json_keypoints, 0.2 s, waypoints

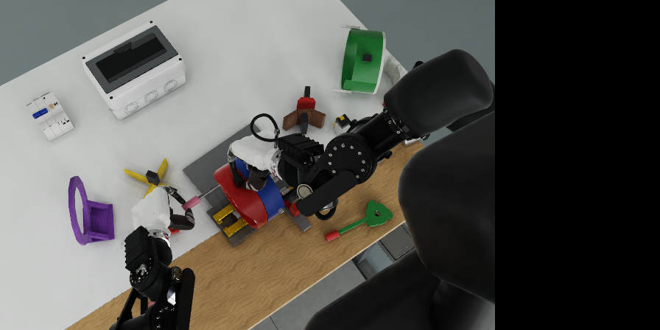R 400 32 181, -8 73 -68, 99 13 3, 14, tips -110 118 150, -123 159 165, -106 114 121, -122 112 104, -143 110 95. L 441 133 95, 5 -81 -58, 100 8 -3, 13, tips 48 118 186, 51 168 196, 52 125 145, 71 130 131, 93 133 126. Camera 27 244 1173, 36 -22 -91, -52 -85 0
{"right": {"points": [409.5, -55.5, 263.0, 383.6, 29.6, 180.7, 417.4, 33.9, 181.5], "thumb": [-109.7, 117.6, 150.4], "index": [-122.5, 158.6, 165.5], "middle": [-106.3, 114.0, 121.1], "ring": [-122.0, 112.1, 104.1], "little": [-143.3, 110.0, 95.2]}, "left": {"points": [434.9, 230.6, 165.1, 457.1, 134.4, 94.9, 424.0, 131.8, 95.9], "thumb": [48.4, 118.1, 186.0], "index": [51.4, 168.3, 196.5], "middle": [52.4, 124.8, 144.7], "ring": [70.6, 129.6, 131.2], "little": [92.7, 133.1, 125.7]}}

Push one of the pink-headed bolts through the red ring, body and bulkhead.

{"right": {"points": [409.5, -56.0, 261.5, 389.9, 30.3, 179.9, 409.7, 33.0, 180.4], "thumb": [-110.5, 116.0, 150.8]}, "left": {"points": [435.9, 222.5, 165.8, 453.2, 125.5, 96.2, 429.4, 123.7, 96.8], "thumb": [48.4, 117.8, 186.0], "index": [51.4, 168.4, 196.5]}}
